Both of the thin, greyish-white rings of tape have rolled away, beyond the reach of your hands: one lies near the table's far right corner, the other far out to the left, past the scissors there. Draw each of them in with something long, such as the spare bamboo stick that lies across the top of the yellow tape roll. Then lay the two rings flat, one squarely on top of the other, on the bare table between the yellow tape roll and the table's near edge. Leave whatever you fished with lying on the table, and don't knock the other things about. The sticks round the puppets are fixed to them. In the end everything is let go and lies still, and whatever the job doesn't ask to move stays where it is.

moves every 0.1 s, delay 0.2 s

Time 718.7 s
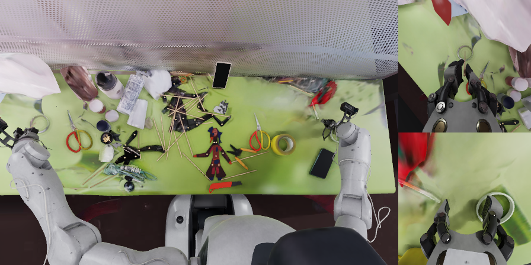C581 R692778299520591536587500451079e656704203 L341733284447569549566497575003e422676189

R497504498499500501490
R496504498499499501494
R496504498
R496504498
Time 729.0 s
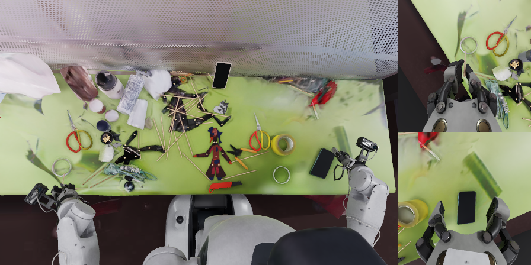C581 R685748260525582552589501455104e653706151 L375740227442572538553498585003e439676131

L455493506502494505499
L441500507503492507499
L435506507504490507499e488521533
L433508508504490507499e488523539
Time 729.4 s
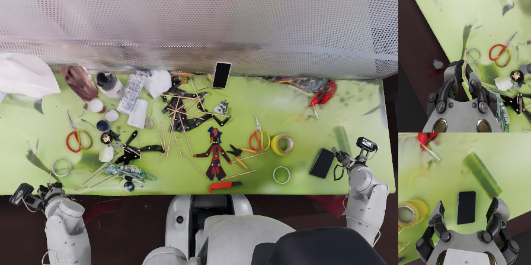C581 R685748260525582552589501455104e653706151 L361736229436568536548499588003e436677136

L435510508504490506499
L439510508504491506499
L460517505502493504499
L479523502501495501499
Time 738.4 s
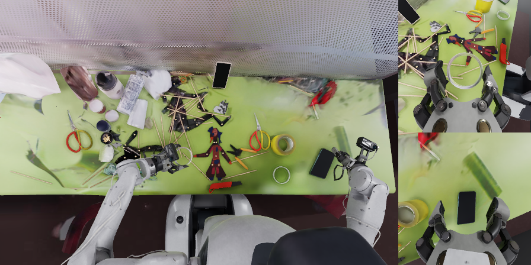C581 R685748260525582552589501455104e653706151 L506750257585548523533488406086e430691172

L571496503493524510500
L572496503493524509500
L572496502493525509500
L571497503493524510500
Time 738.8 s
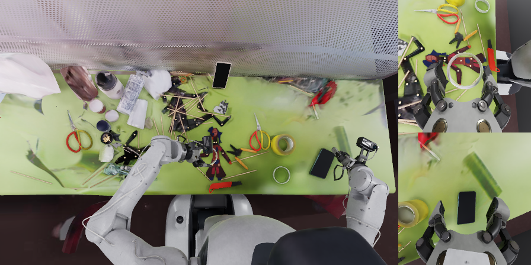C581 R685748260525582552589501455104e653706151 L535750256579560488502478403086e441698199

L570500500496520509500
L569503496498516508500
L566510485502508504500
L565513479506500502500
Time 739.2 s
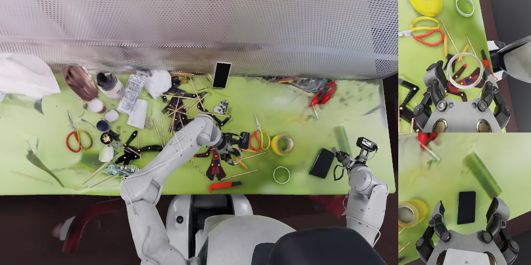C581 R685748260525582552589501455104e653706151 L563751256562567460476467409086e466699224

L563518469508494499500e528519486
L564518464511492496500e523522479
L560521461511492497500
L561520461510492497500
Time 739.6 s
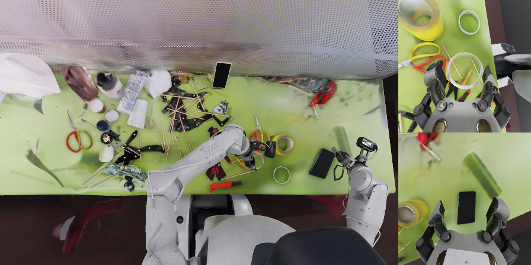C581 R685748260525582552589501455104e653706151 L589757249561573470480477405085e484703225

L559517466510493497500
L556515471509493497500
L546512480507494498500e536507478
L539510485505495498500e533503482
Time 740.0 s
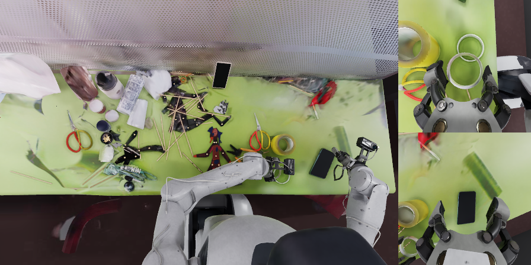C581 R685748260525582552589501455104e653706151 L614766237566574492493495400085e496710216

L527507492503496499500
L517504493502498500500
L508501497
L503500497
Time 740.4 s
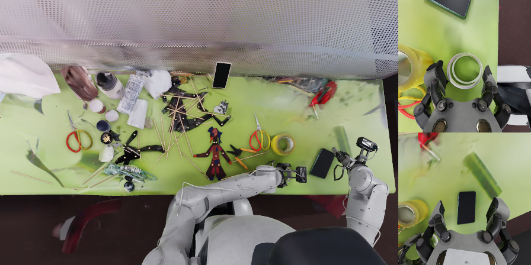C581 R685748260525582552589501455104e653706151 L627769233568573502500503400085e507711211

hold
hold
L500502498
L499503498
L497506498
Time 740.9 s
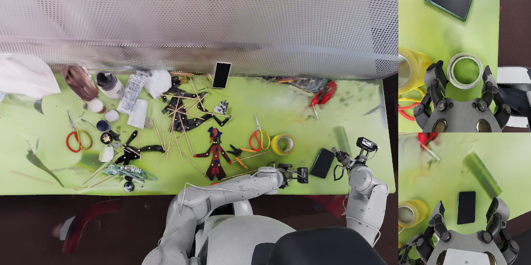C581 R685748260525582552589501455104e653706151 L629769233568573503501503400085e509711210

L497509499
L498508499
L499506499
L500502499
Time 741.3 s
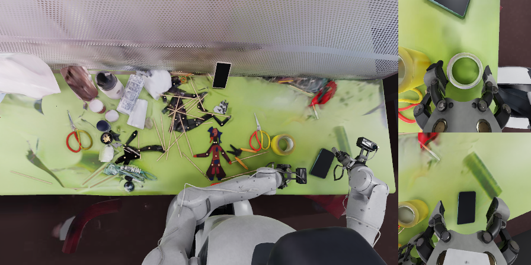C581 R685748260525582552589501455104e653706151 L628772232568573503501503400085e508712209

hold
hold
hold
L501499499500500500522
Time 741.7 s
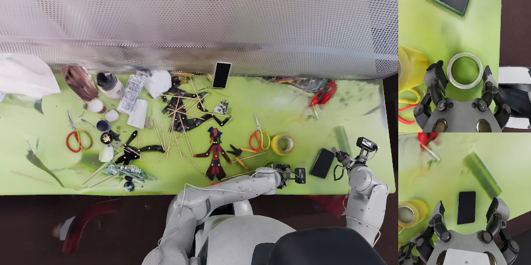C581 R685748260525582552589501455104e653706151 L628773232568573503501503400085e508712209

L500500500500500500522
L500500500500500500515
L500500500
L500497500
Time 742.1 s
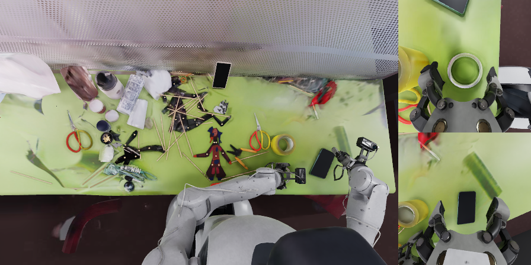C581 R685748260525582552589501455104e653706151 L628773232568573503501503400105e508712209

L499495500
L497487501
L494481503
L485472507
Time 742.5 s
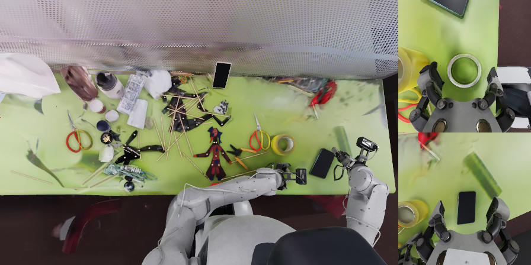C581 R685748260525582552589501455104e653706151 L628771231568573502500503400106e507712209

L475469512
L465467517
L459466519
L458467520
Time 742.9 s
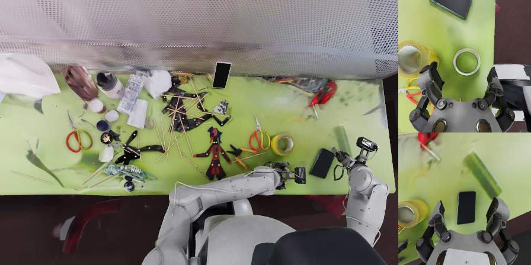C581 R685748260525582552589501455104e653706151 L620761234568574502500502400106e499712211

L459468519
L470476514
L481484511
L491492505
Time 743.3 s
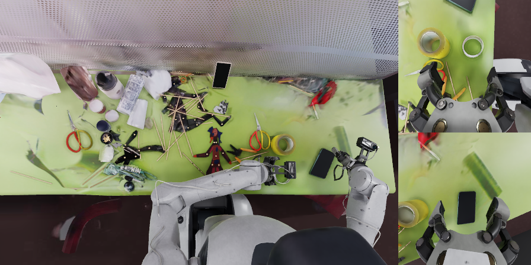C581 R685748260525582552589501455104e653706151 L604748240568573502501502400106e486712214

L497497504
L499499502
hold
L499499502
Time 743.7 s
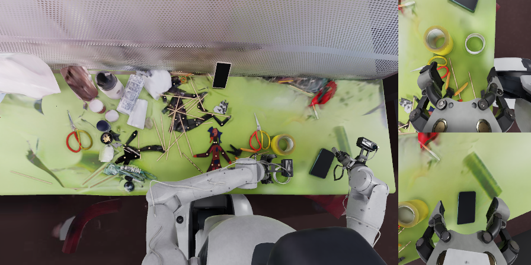C581 R685748260525582552589501455104e653706151 L600745241568573503501503400106e482711215

L499499502
L499499502
hold
hold
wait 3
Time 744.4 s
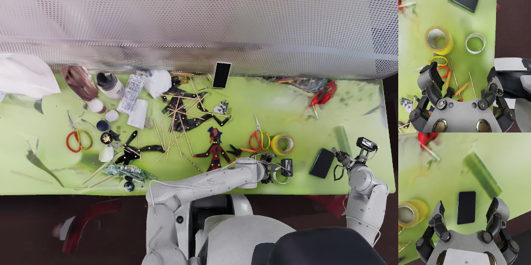C581 R685748260525582552589501455104e653706151 L600745242568573503501503400106e482711215

hold
hold
hold
hold
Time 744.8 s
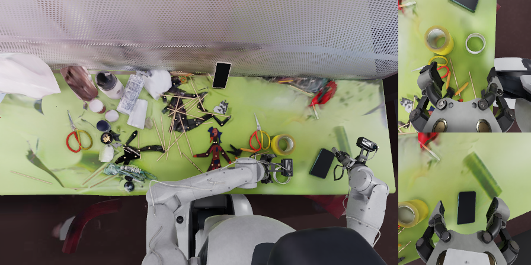C581 R685748260525582552589501455104e653706151 L600745242568573503501503400106e482711215

hold
hold
hold
hold
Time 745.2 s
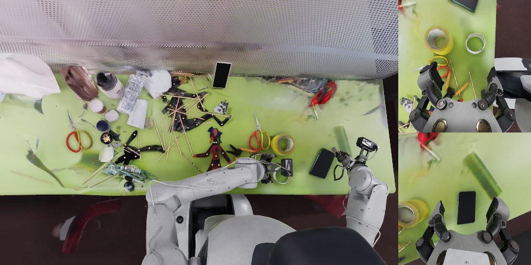C581 R685748260525582552589501455104e653706151 L600745242568573503501503400106e482711215

done
